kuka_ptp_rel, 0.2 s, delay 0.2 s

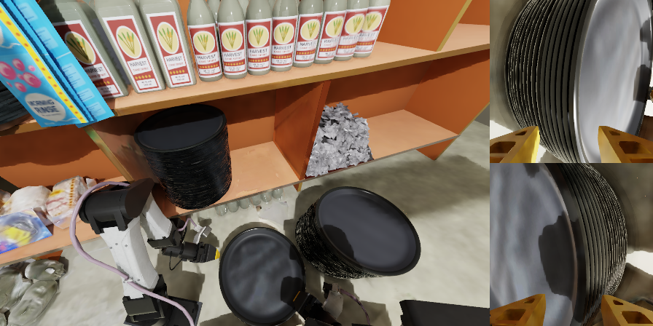R joints 86 101 5 34 28 111, 90 -103 157, 50 39 -77, -37 -71 -60, 39. L joints 15 118 23 0 52 20, 191 228 147, 14 -78 -62, -10 -63 77, 39. Camera -6 18 865, 70 17 -69, 15 -98 -8

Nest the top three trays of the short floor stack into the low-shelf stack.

R: PTP_REL {A1 -0.48, A2 4.32, A3 0.19, A4 4.24, A5 -0.21, A6 -0.45}
R: GRIP(37.5)
L: PTP_REL {A1 -1.52, A2 1.68, A3 -0.30, A4 4.21, A5 0.08, A6 -2.39}
L: GRIP(37.8)
